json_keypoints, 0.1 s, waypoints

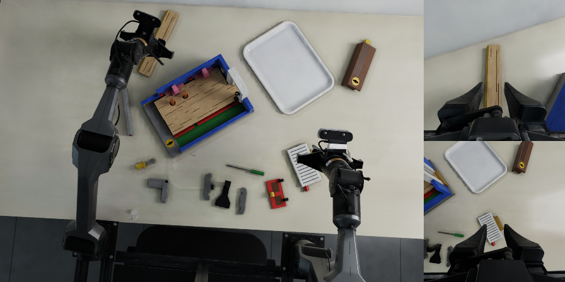R 280 -317 157, 40 0 -92, -2 -100 -1, 37. L 600 180 56, 49 -18 -85, -34 -94 1, 46. Camera 127 -26 1315, 14 1 -99, 7 -100 0
{"right": {"points": [232.4, -316.7, 266.7, 281.1, -288.3, 157.0, 279.8, -345.5, 156.5]}, "left": {"points": [541.1, 202.1, 158.2, 588.8, 149.4, 56.1, 610.9, 211.3, 55.7]}}

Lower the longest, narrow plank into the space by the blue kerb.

{"right": {"points": [232.4, -315.8, 267.0, 281.3, -287.3, 157.2, 279.9, -345.9, 157.0]}, "left": {"points": [544.4, 197.9, 142.8, 589.5, 138.6, 40.6, 616.4, 213.6, 40.1]}}
